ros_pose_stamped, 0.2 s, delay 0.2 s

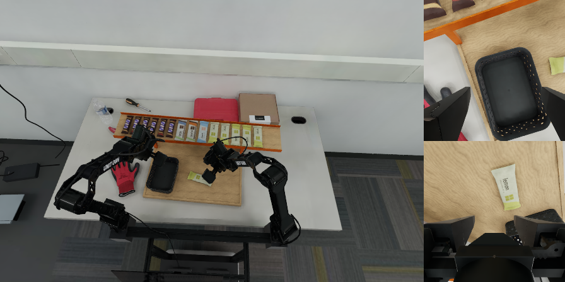R 301 -32 139, 18 42 -89, -85 52 7, 64. L 301 246 252, 39 -16 -91, -37 -93 0, 64. Camera -164 -39 1213, 51 1 -86, 7 -100 3
right_pose: {position: {x: 0.3007, y: -0.0324, z: 0.1389}, orientation: {x: -0.469, y: 0.851, z: 0.144, w: 0.187}}
right_gripper: {position: 0.0636}
left_pose: {position: {x: 0.3005, y: 0.2464, z: 0.2520}, orientation: {x: 0.959, y: -0.183, z: 0.211, w: 0.041}}
left_gripper: {position: 0.0641}

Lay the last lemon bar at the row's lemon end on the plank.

right_pose: {position: {x: 0.2867, y: -0.0016, z: 0.1156}, orientation: {x: -0.529, y: 0.808, z: 0.162, w: 0.199}}
right_gripper: {position: 0.0643}
left_pose: {position: {x: 0.3004, y: 0.2465, z: 0.2521}, orientation: {x: 0.959, y: -0.183, z: 0.212, w: 0.041}}
left_gripper: {position: 0.0653}
